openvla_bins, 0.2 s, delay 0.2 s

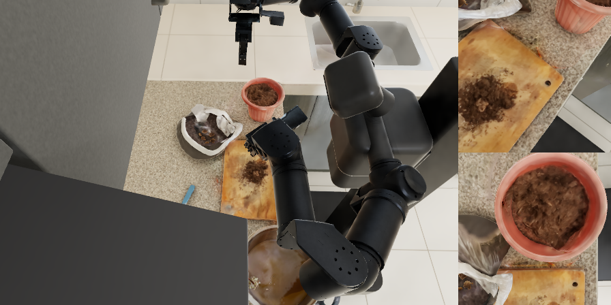R 48 -334 1110, -1 70 71, -7 71 -70, 37. L 96 -11 971, 3 15 99, 58 81 -14, 41. Camera 1054, 0 -53 -85

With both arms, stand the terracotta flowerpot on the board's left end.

149 120 156 119 126 125 90 133 95 160 127 133 162 96
